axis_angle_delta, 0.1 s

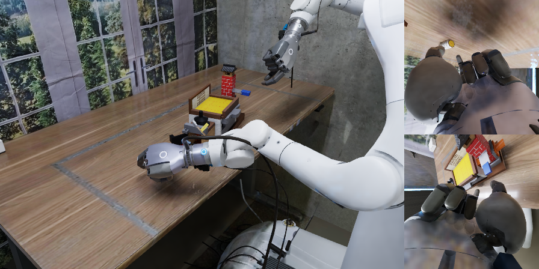R 392 -153 187, 70 16 -69, 24 -97 2, 34, tips -71 -138 230, -68 -182 230, -38 -144 129, -10 -143 128, 2 -156 117. L 501 329 38, 56 -25 -79, 41 91 0, 34, tips -65 142 223, -64 186 224, -30 148 125, -9 148 127, 6 160 114. Camera -58 863 550, 51 -71 -48, -81 -58 0

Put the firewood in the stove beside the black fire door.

right position: 0.0 0.0 0.0; rotation: -0.40 -0.84 -0.37 0.1; gripper: 3.6; thumb: 0.0 -0.1 0.0; index: 0.0 0.1 0.0; middle: 0.0 0.0 0.0
left position: 0.9 -0.5 -1.8; rotation: 0.39 0.27 0.88 1.1; gripper: 3.3; thumb: 0.0 -0.1 0.0; index: 0.0 0.1 0.0
